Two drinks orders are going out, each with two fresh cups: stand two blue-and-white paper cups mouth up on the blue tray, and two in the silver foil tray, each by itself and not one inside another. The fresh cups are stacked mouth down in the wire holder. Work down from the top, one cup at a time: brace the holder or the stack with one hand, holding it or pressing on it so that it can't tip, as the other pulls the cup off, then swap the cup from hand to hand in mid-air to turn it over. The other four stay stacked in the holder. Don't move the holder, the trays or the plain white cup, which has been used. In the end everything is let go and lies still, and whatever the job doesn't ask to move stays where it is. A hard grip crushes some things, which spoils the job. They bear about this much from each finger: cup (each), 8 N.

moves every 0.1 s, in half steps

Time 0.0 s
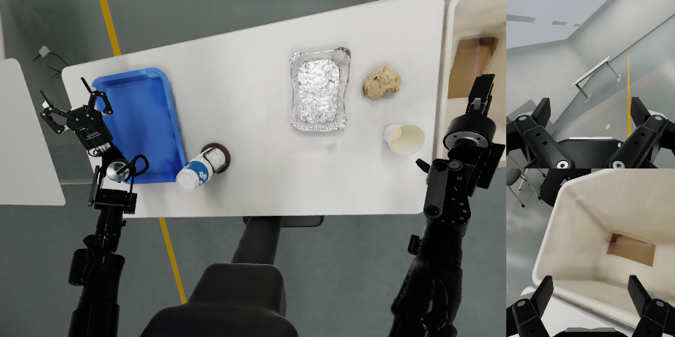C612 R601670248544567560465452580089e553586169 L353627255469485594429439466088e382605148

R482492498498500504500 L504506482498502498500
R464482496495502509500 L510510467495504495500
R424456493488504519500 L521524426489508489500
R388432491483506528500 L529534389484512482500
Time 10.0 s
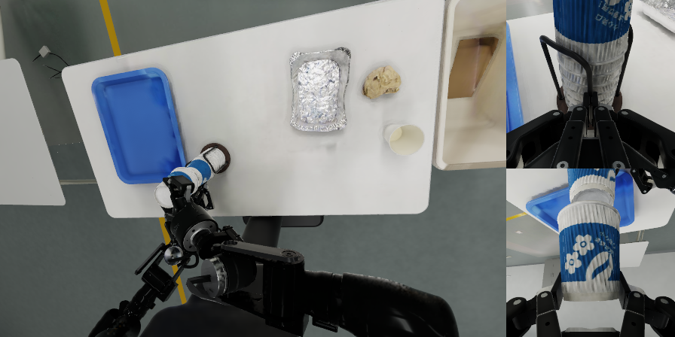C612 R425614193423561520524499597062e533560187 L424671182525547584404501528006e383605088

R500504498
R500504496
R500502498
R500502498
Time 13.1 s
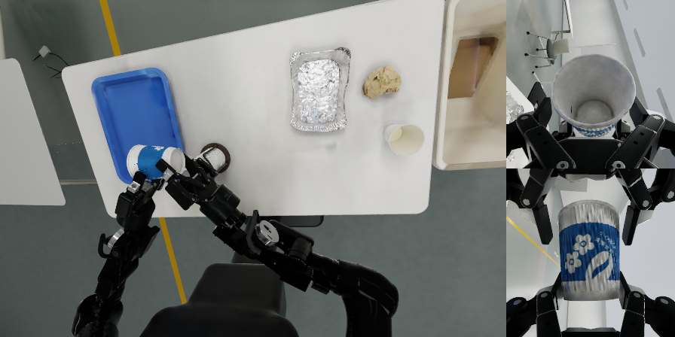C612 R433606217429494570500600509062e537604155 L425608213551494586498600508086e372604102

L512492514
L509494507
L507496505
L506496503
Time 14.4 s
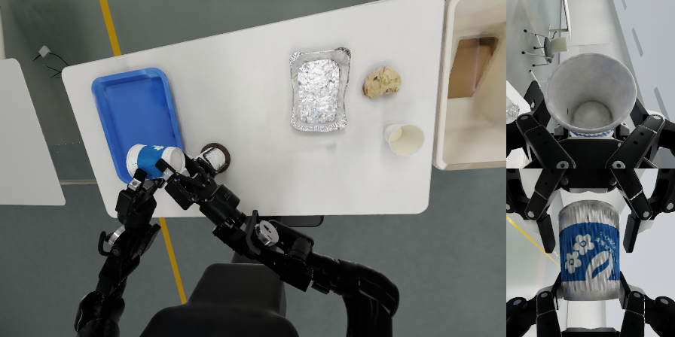C612 R433606217429494570501600509062e537603155 L427607215551493586499600508086e372605104

hold
hold
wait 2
L498498500500500500482
L498500500500500500482
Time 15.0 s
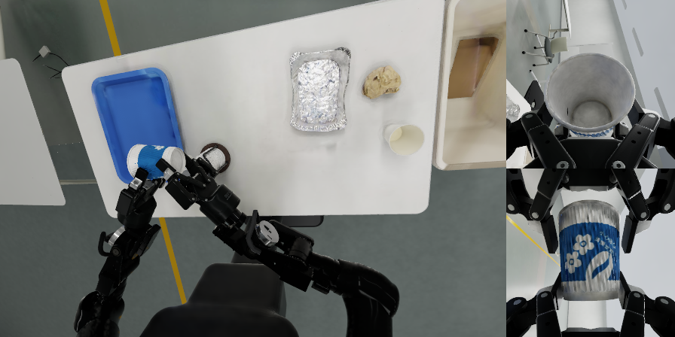C612 R434606217429494570501600509062e537604155 L427608215551494586499600508076e372605104

L498500500500500500488
hold
hold
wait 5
R498500500500500500524
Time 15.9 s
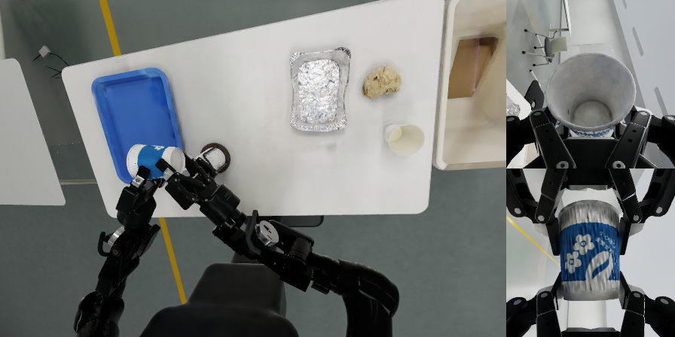C612 R434606217429494570500600509066e537604155 L427607214551493586499600508071e372605104

R498500500500500500524
R500500500500500500516
hold
hold
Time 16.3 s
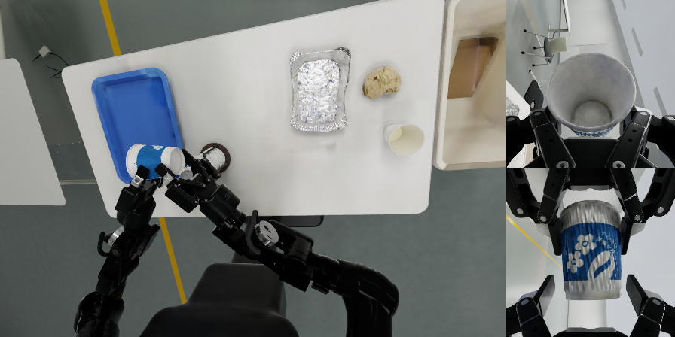C612 R433606217429494570500600509085e537604155 L427607215551493586499600508071e372605104

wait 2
R511500495 L492502499
R521502490 L480502498
R539514476507494493500 L449514502499502512500
R555530462514490486500 L420524509501502524500
R553566448533474464500 L388554523502506555500
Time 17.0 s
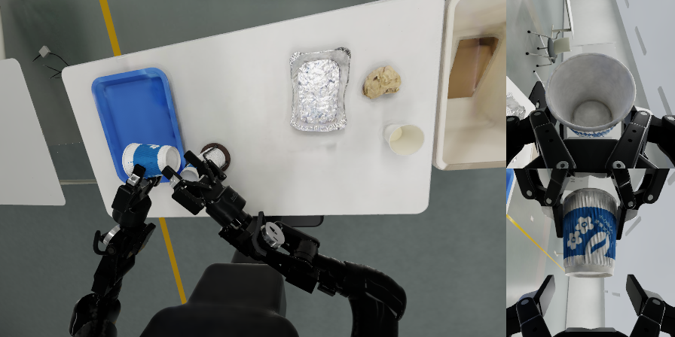C612 R437608215428494569503599511085e541603155 L422609215552496585495600507071e369603104

R546600435549462443500 L367580538502510581500
R535634426566448423500 L349602552504512605500
R527660423580438407500 L333620563503516625500
R524680420587432398500 L323630569502516633500
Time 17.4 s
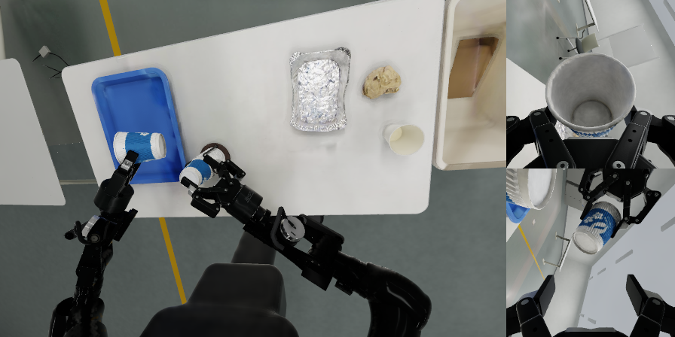C612 R440620207416501555524590536085e548599158 L407620220554515583461591509071e362596109

R524692420592428390500 L316638573502516637500
R526702420596426387500 L312644574500516635500
R527708423599424383500 L308646576500516633500
R529704429598426385500 L312648574501516629500
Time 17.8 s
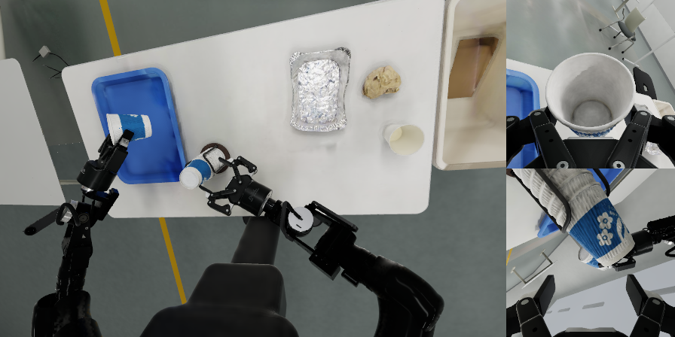C612 R441642197409523533540556572085e548593165 L387637228544540580421560513071e358592119

R530700433598426387500 L318648571501516625500
R526666447584436405500 L348650560501514609500
R525636461572446422500 L381654548501514595500
R521594478553462446500 L420650533499512574500
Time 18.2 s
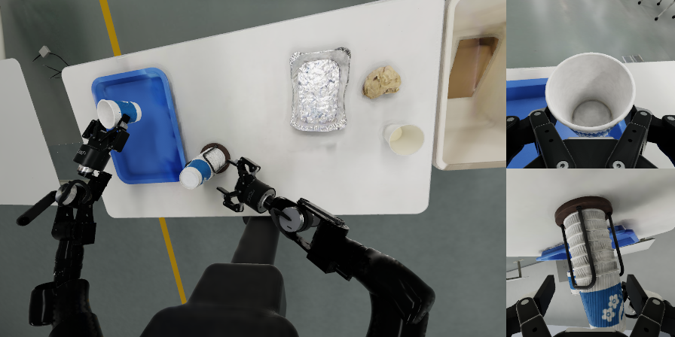C612 R443661189416549521532515593085e543589171 L369654235526555579404522516071e360593130

R515560490537474464500 L451646520499512558500
R510536497525484477500 L476626511499510542500
R506522501516490486500 L491606507498510530500
R504512500509494491500 L502580504500508520500
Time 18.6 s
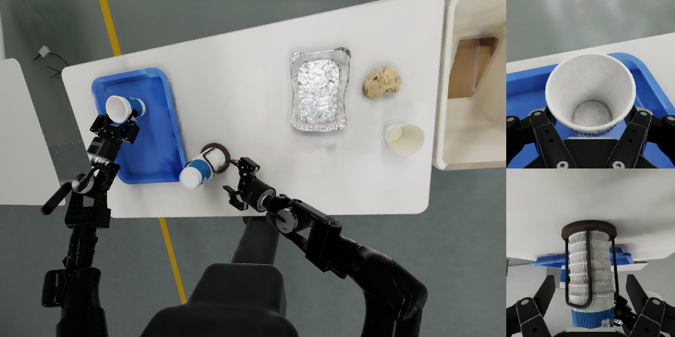C612 R444667188420556521526501597085e540588173 L363668237517559579402505518071e366598138

R502508500507496495500 L505560505499508512500
R502504502e503506494 L508538503499506508500
Re505506495 L508524503500506504500
L508514503
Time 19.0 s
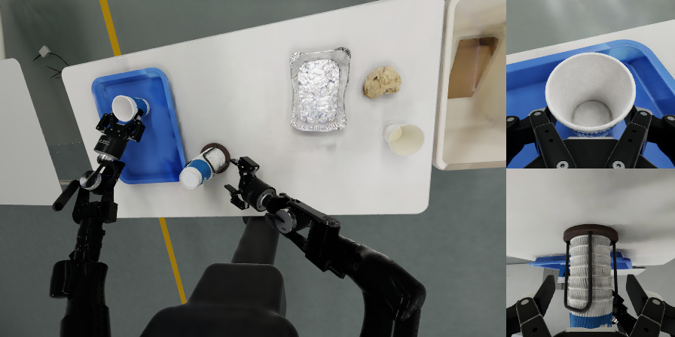C612 R445668188421557521524497597085e539588173 L363674237516560578402502519071e370600141

L508506503
L508504503
L506502503
L506502503
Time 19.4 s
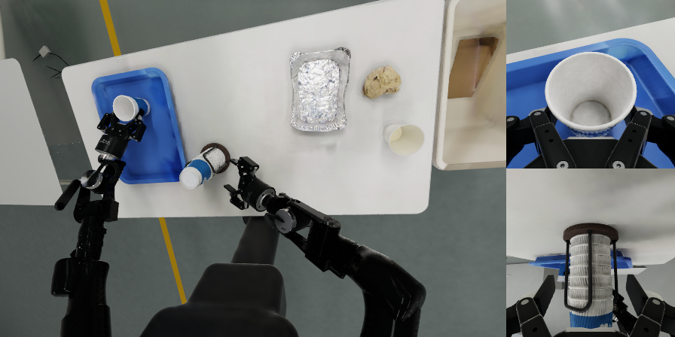C612 R445667188420557521524498597085e540589172 L364675237517560578402502520071e372600143

L504500502
L504498502
hold
hold
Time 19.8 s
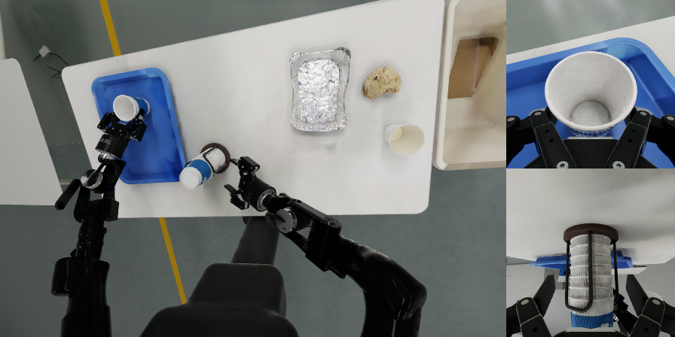C612 R445667188420557521524499597085e540589172 L364675237517560578402501521070e372600143

hold
hold
hold
L496500500
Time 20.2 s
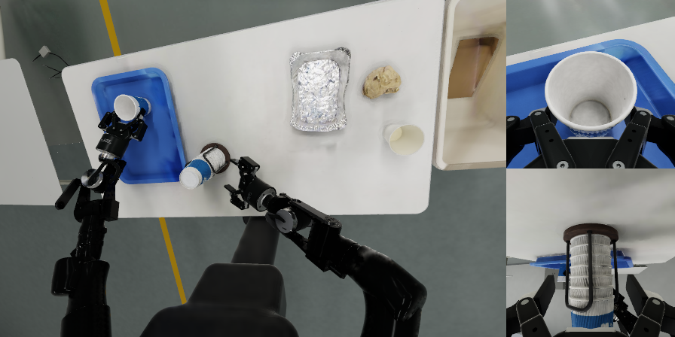C612 R445667188420557521525499597085e540589172 L365674238518560578402501522070e372600143

L494500497
L492502497
L494502497
L496502498
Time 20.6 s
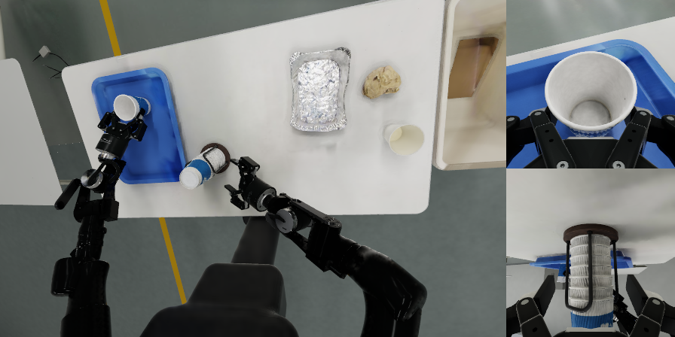C612 R445668188420557521524499597085e540589172 L365674238518560578402501522070e372600143

L496502498
hold
hold
hold
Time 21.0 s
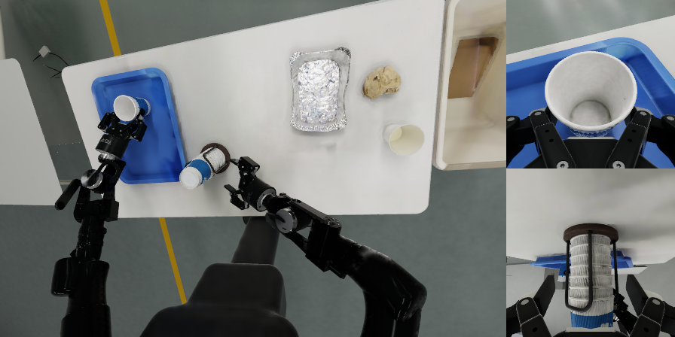C612 R445667188420557521524499597085e540589172 L364675237518561578402501521070e372600143

hold
hold
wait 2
R486510502500500500494 L502498502500500500516
R471518505498502500494 L502498502500500500516
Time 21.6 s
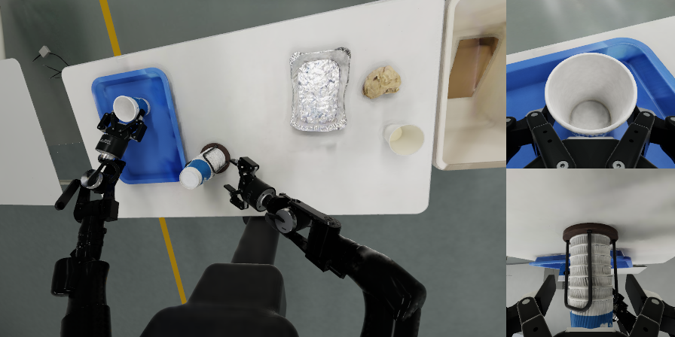C612 R445667188420557521524498597084e540589172 L364675237517560578402501521075e372600143

R463526508498502500488 L501492492500500500511
R457532507498502500488 L498486482
R465526506498500500488 L493468457
R475520505500500500488 L492450433500502502500
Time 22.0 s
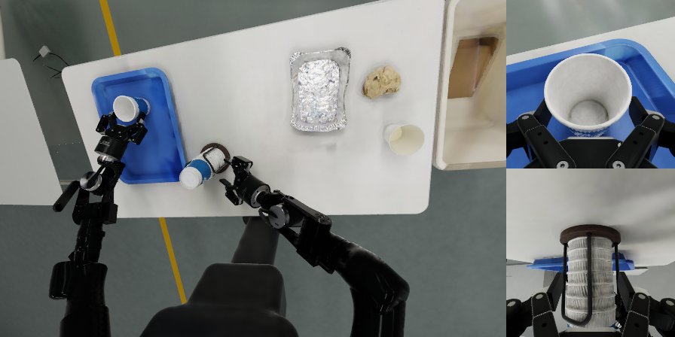C612 R440670189421557521524498597066e535591171 L364673235518560578402501521086e369599139

R484512502500500500488 L516434413500512502500
R490508501500500500488 L540420398500522502500
R494504501500502500488e499512490 L586414389498538502500
R496502500498502500488e503512488 L621408383498550502500
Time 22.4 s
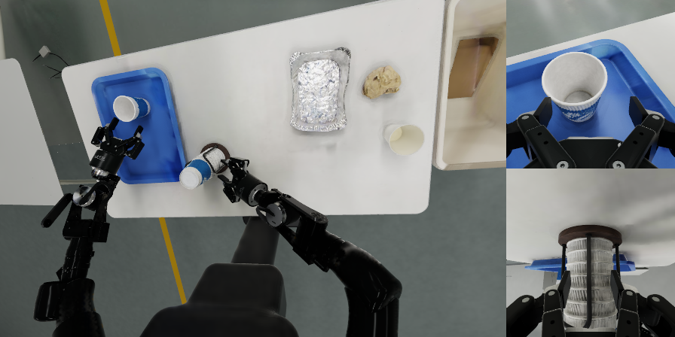C612 R438671190421557521525498597049e533592170 L368664226523560577404501529086e360594126

R500502500498500500488 L651406381498560502500
R502502500498500500488 L670406377498566502500
R502502500500500500488 L680406374498570504500
R502500500500500500488 L687408371496574503500
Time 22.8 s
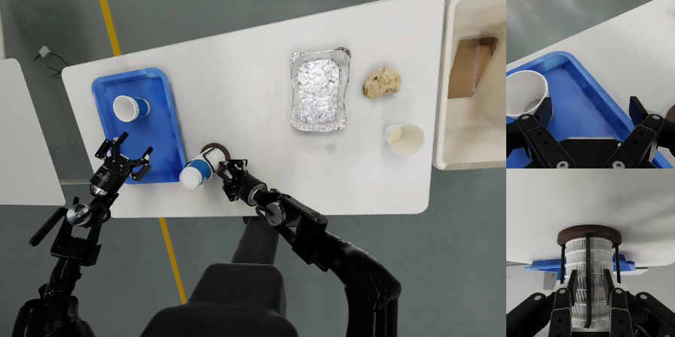C612 R438672189421557521525499597033e533593169 L385653214541559570413501550086e354585118

R502500500500500500488 L691410368496576503500
R502500500500500500488 L691410368496578503500
R502500500500500500488 L686418373496574503500
R502500500500500500488 L679426380497570506500
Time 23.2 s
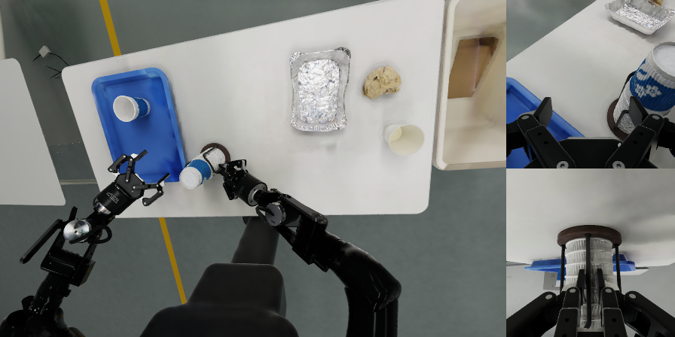C612 R438672190421557521525499597016e533594169 L406642201558560554431501572086e351578115

R502500500500500500490 L658450408497558506500
R500500500500500500493 L639474436500546504500
R500498498500500500495 L613502465500532504500
R498498500500500500495 L596522489500522502500
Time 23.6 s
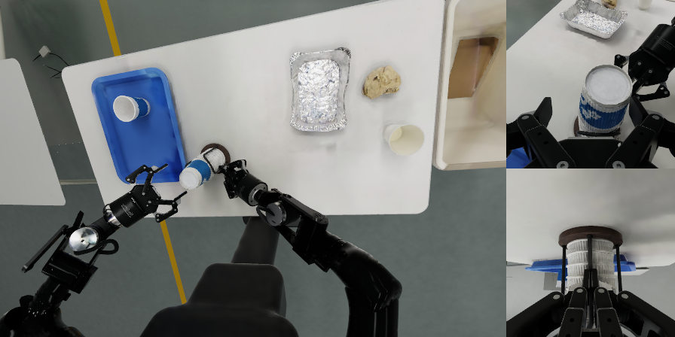C612 R438672189421557521525499597006e533594169 L422638194567561542445501584086e350578118

R498498500500500500495e505506493 L574528501500514502500
Re505508493 L558528507500510502500
R498498502502500500504 L537524508500506504500
L526518505
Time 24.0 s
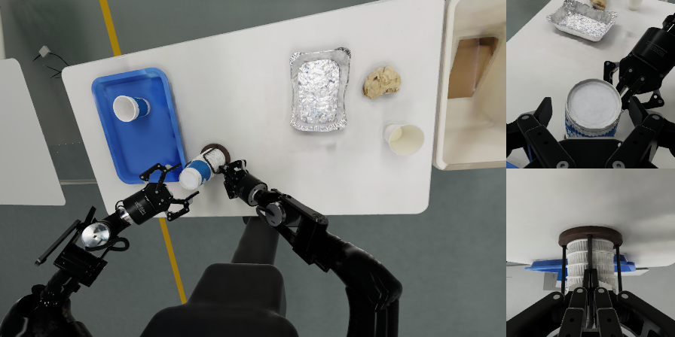C612 R438672189421557521525499597006e534594169 L430641194569561539449502586086e353583121

L516514504
L508510503
L504508500
L502508500
